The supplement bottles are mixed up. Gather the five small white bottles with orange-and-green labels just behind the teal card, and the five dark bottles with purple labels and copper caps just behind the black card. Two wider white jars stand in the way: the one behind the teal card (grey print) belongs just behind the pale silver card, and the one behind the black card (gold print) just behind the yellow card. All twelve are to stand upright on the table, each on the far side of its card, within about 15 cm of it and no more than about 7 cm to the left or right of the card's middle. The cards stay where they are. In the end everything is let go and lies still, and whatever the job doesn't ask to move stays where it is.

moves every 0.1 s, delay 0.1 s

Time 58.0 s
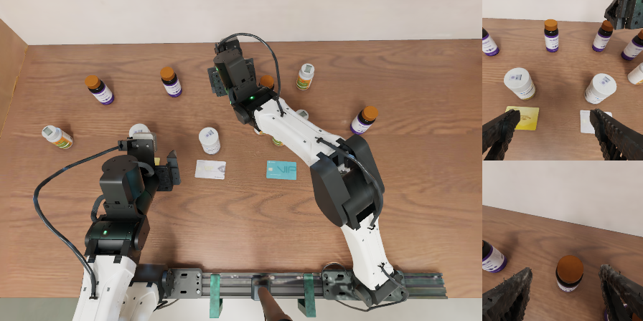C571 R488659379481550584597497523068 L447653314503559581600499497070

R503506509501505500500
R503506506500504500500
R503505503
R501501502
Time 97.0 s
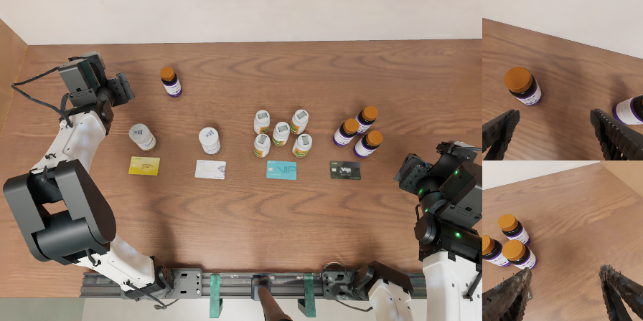C571 R602653304536559572590498457069 L400661370476562574595499531070

L459496517502493501500
L468496513502495501500
L479496508501497501500
L486497506
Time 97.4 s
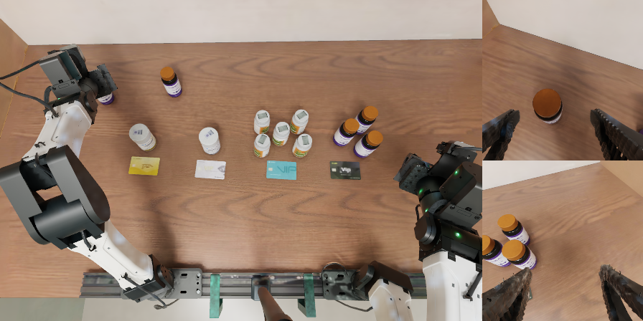C571 R602653304536559572590498457069 L391661374472562574593499536070

L489497504
L490498504
L490498504
L490498504
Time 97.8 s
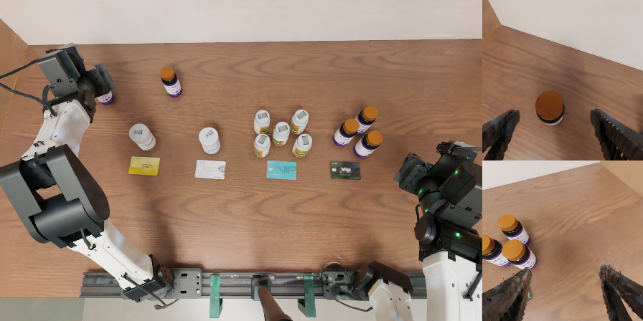C571 R602653304536559572590498457069 L391661374472561574593499536070

L492498502
L495499501
L498499501
L499500500
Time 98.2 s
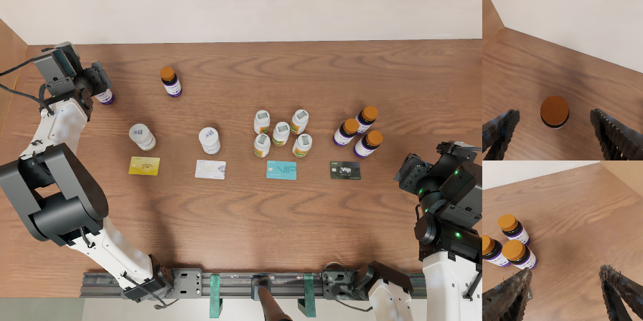C571 R602653304536559572590498457069 L389660375471561574593499537070

hold
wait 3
L499506502
L498512505
L495523510
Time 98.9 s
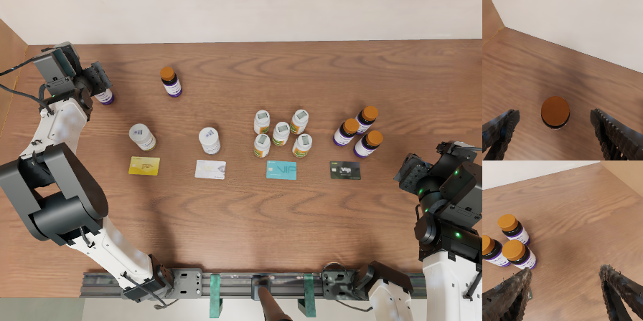C571 R602653304536559572590498457069 L388662375471562573593499538070

L493528515
L494524514
L496516511
L498503508
